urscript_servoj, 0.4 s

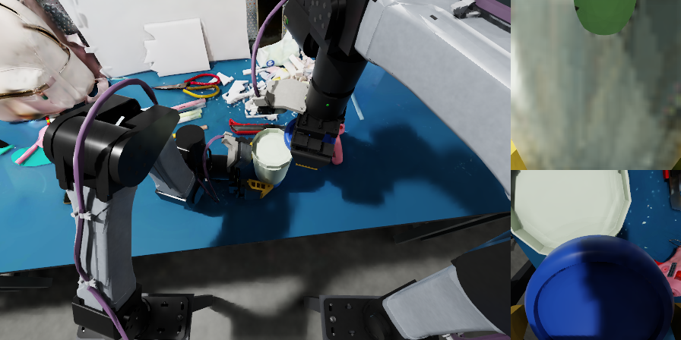R joints 24 101 97 -84 0 -50, 299 -99 192, 2 1 -100, 96 -27 2, 89. L joints -17 133 40 80 74 12, 300 -26 46, -3 -100 -6, -100 2 2, 76. Camera 52 -5 572, 42 1 -91, 1 -100 -1
servoj([0.4210, 1.7620, 1.6858, -1.4642, -0.0016, -0.8807]) # right
rq_move(10) # right
servoj([-0.2920, 2.3263, 0.6946, 1.3888, 1.2967, 0.2181]) # left
rq_move(46) # left

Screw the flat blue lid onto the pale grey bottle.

servoj([0.5317, 1.8990, 1.8702, -1.5573, -0.0035, -1.0813]) # right
rq_move(120) # right
rq_move(156) # left
